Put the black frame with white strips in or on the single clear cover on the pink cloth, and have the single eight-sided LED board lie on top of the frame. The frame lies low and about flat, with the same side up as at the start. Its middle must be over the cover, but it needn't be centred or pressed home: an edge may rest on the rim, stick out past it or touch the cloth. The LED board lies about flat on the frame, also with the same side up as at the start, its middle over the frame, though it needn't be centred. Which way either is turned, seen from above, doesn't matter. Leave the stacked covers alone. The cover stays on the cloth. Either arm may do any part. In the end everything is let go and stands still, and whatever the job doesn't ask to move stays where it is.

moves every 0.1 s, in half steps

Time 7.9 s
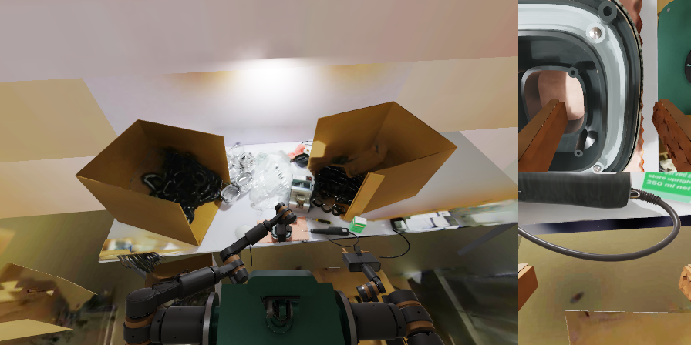C548 R619787374499561579600500502072e632776247 L530791394509600500498500400042e470732340

hold
hold
L497478500
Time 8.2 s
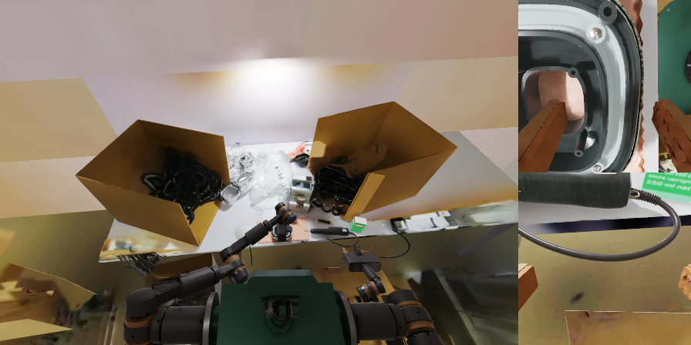C548 R619787374499561579600500502072e632776247 L530790394509600500498500400042e470732340

L497454500
L472454501497520498500
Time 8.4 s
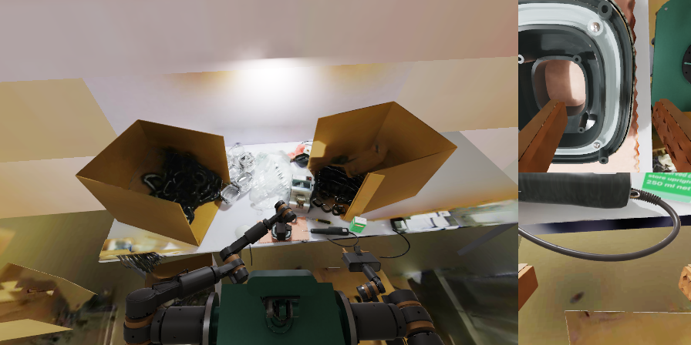C548 R619787374499561579600500502072e632776247 L528785394510600498494499400042e469732340

L443458500494536495500
L422478501493542492500
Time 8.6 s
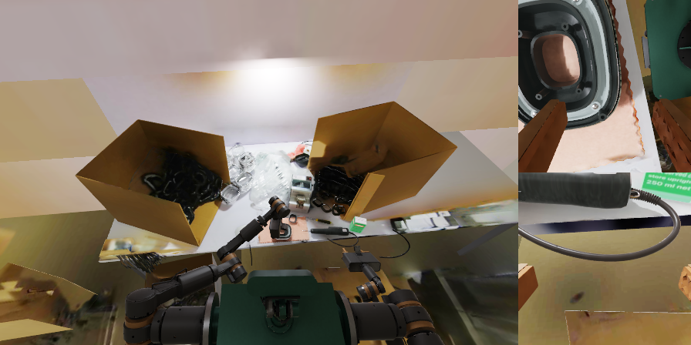C548 R619787374499561579600500502072e632776247 L523782393511599495483497401042e466734342

L412494501492550491500
L408500503490552490500
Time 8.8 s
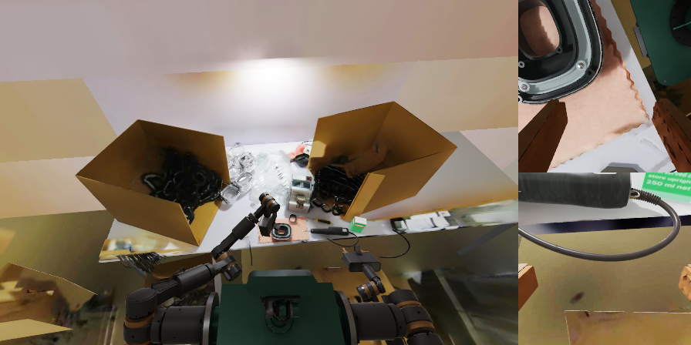C548 R619787374499561579600500502072e632776247 L511781393513598488458494409042e458738345

L408500503491550488500
L406502502494548485500
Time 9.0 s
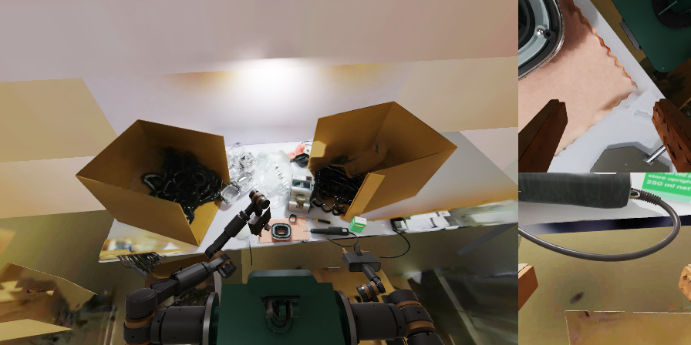C548 R619787374499561579600500502072e632776247 L502781393515597482441494420042e451741347

L406502502494548485500
L419502504494540488500
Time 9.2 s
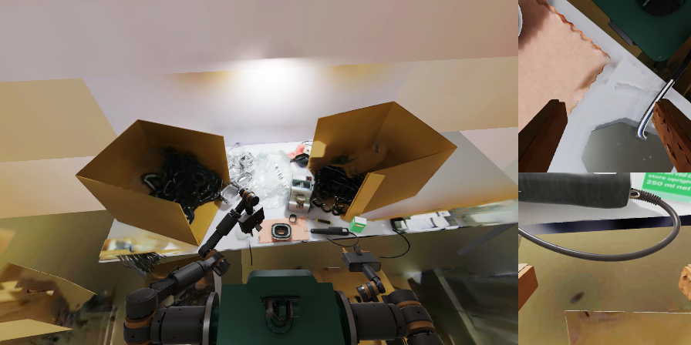C548 R619787374499561579600500502072e632776247 L492781393517596476427496432042e443743349

L432500504497534488500
L449500502497526490500
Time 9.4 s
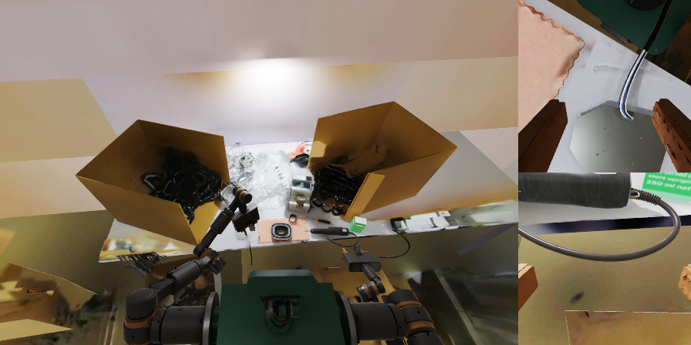C548 R619787374499561579600500502072e632776247 L485781393518594473419499442042e438744351

L462500501498518493500
L482498501498510496500
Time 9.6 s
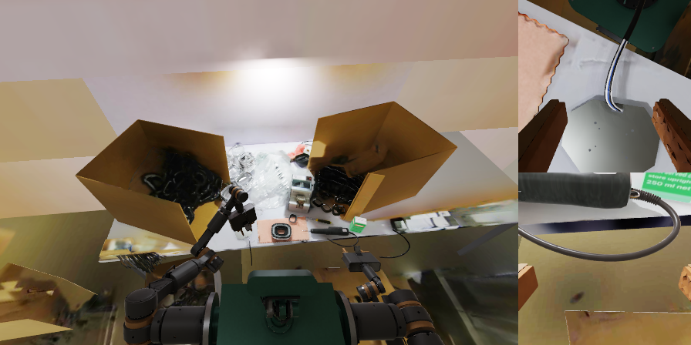C548 R619787374499561579600500502072e632776247 L482781393519594471415500447042e436744351

L494500501
hold
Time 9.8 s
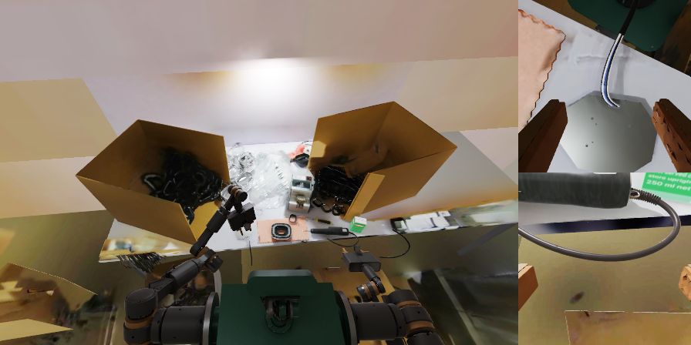C548 R619787374499561579600500502072e632776247 L481781393519594471415500447042e435744351

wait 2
L504522498500498500495
L505546496500498500495
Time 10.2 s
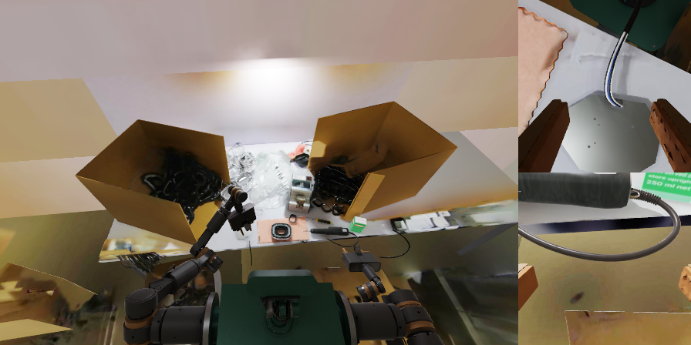C548 R619787374499561579600500502072e632776247 L482782394519594471416501446040e435744351

L502550494500500500491
L502546494500500500491
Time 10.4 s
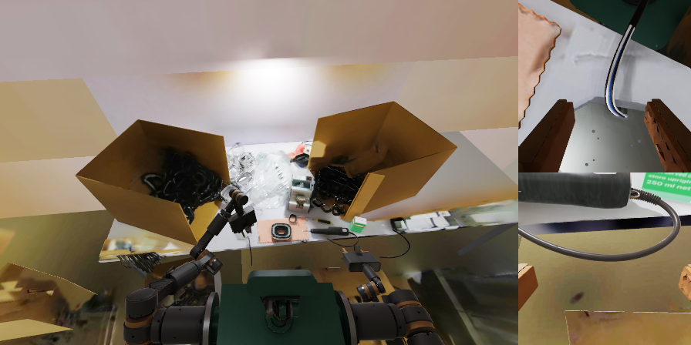C548 R619787374499561579600500502072e632776247 L483788393519594471416501446033e435747349

L501536496500500500491
L500526497500500500493
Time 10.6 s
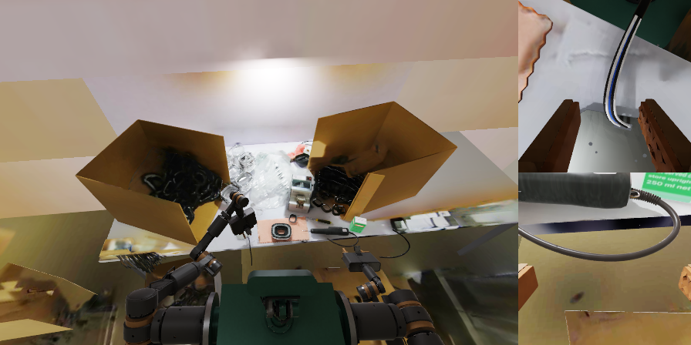C548 R619787374499561579600500502072e632776247 L483791393519594471416501446029e434748349

L500520500
L500516500
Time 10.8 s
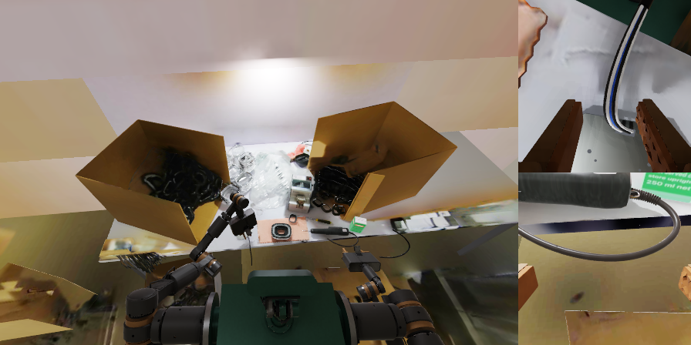C548 R619787374499561579600500502072e632776247 L483794393520594472416501446026e434749348

L498510499499500502495
L498506499499500502495
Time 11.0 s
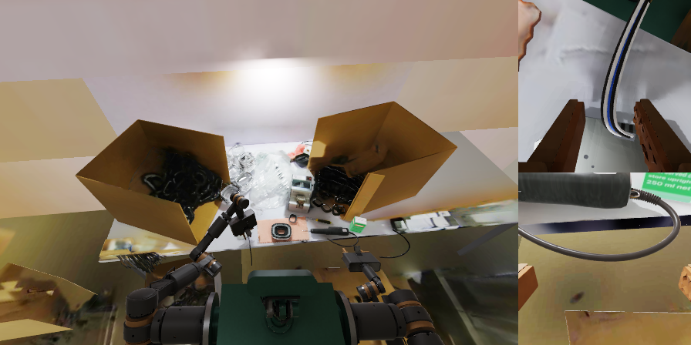C548 R619787374499561579600500502072e632776247 L483795393519594471416501446023e434749348

L500502500500500500491
L500500500500500500491
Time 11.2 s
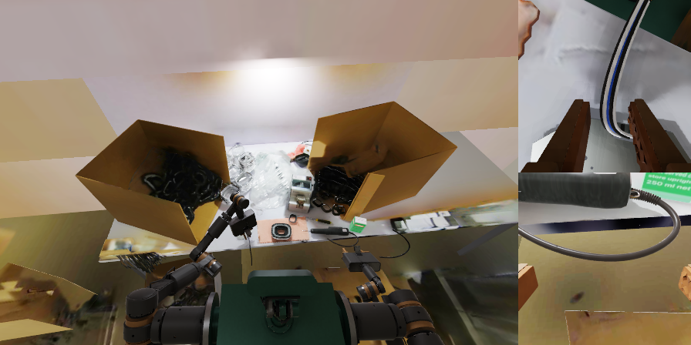C548 R619787374499561579600500502072e632776247 L483795393519594471416500446018e434749348

L500500500500500500492
L500500500500500500493
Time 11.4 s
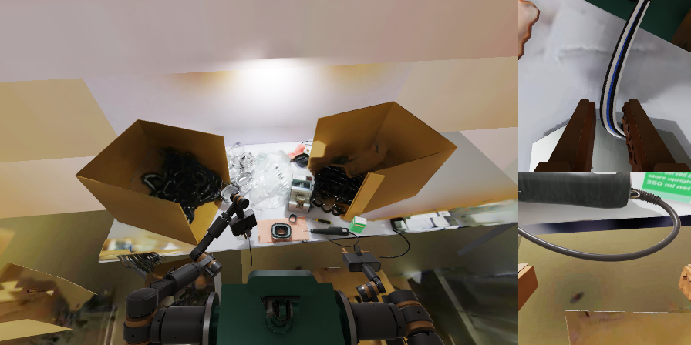C548 R619787374499561579600500502072e632776247 L483795393519594471416500446011e434749348

L502498501501500498494
L500500500500500500495
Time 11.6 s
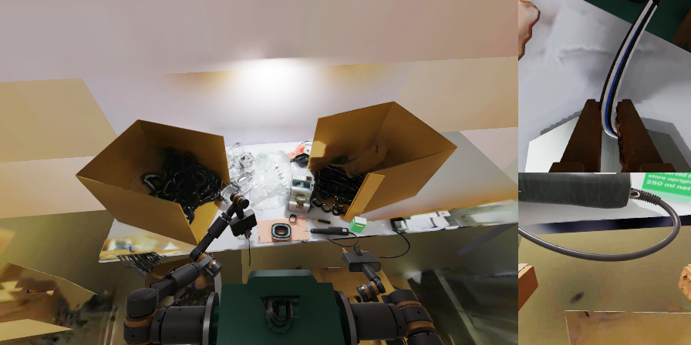C548 R619787374499561579600500502072e632776247 L483795393519594471416501446006e434749348

L500500500500500500495
L500500500500500500496
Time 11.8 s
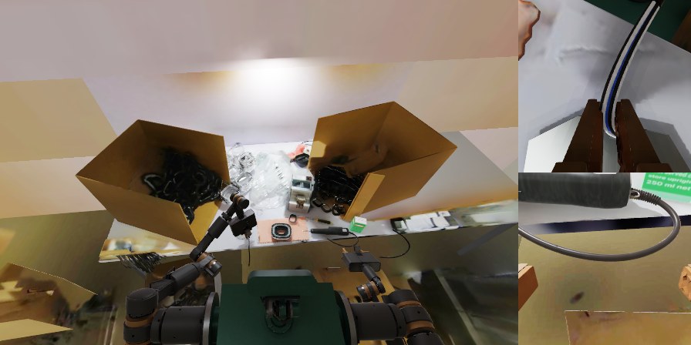C548 R619787374499561579600500502072e632776247 L483795393519594471416501446005e434749348

hold
L500482500
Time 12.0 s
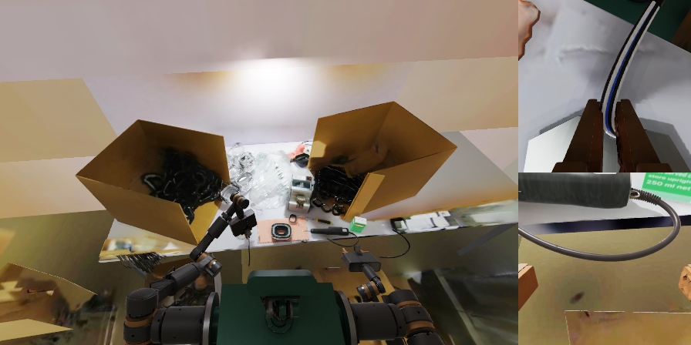C548 R619787374499561579600500502072e632776247 L482795392519594471416500446005e434749348

L500464500500500500505
L504446501
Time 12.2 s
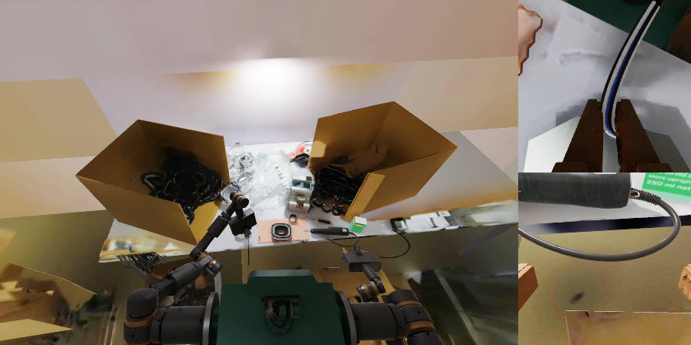C548 R619787374499561579600500502072e632776247 L482791392518594470416499446005e434748349

L506430502
L525444506503490500500
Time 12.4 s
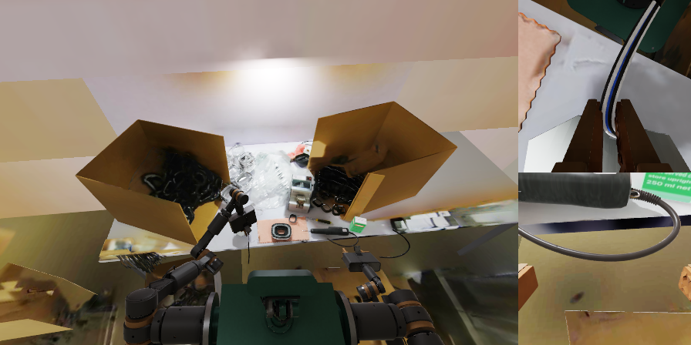C548 R619787374499561579600500502072e632776247 L484784392519594471417500445005e436746350

L544464508504480501500
L542480504502484501500
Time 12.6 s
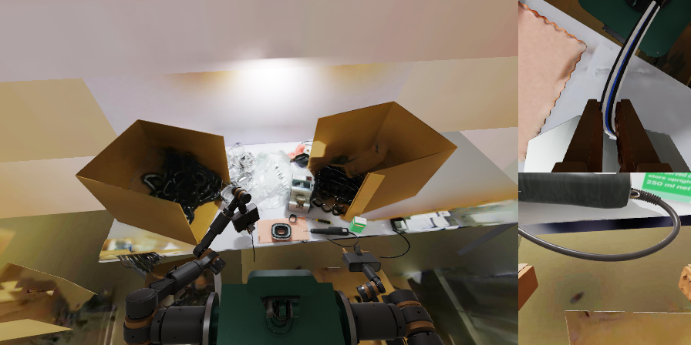C548 R619787374499561579600500502072e632776247 L488781393520594473421500439005e439744350

L535492504500488500500
L519498502500492500500
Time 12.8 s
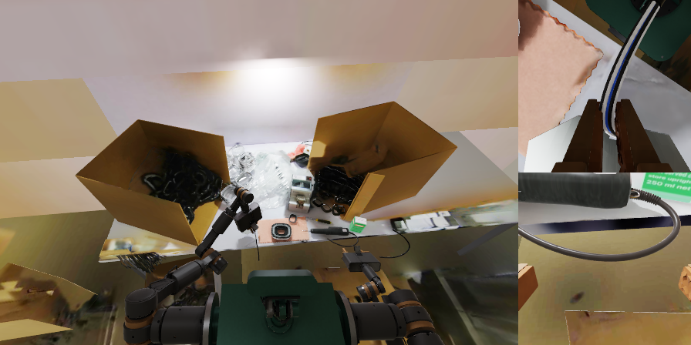C548 R619787374499561579600500502072e632776247 L491780393522594475424500436005e441743350

L506500499
hold
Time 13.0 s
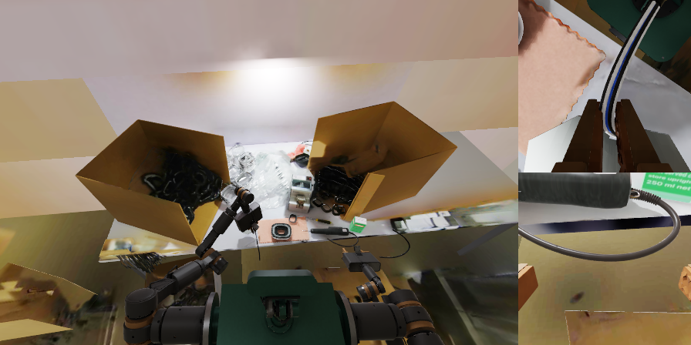C548 R619787374499561579600500502072e632776247 L492780393522594475424500435005e442743350

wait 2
L520500503502492501500
L539500504502484501500
